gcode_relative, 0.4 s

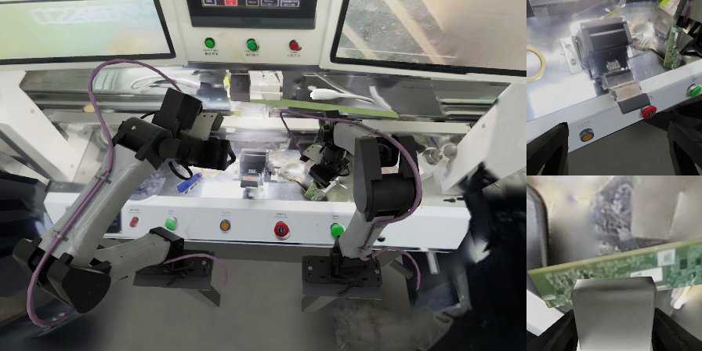R 267 -193 39, -3 0 -100, 72 -69 -2, 47. L 209 99 242, 37 -41 -83, -26 -91 33, 66. Camera -178 -31 857, 48 3 -87, 5 -100 -1

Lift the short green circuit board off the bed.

T1 G91 G1 X-13.2 Y-32.1 Z8.2 A0.1 B-0.1 C-6.8 S35.7
T2 G91 G1 X-7.2 Y-44.4 Z-12.9 A1.9 B2.6 C-2.2 S66.2
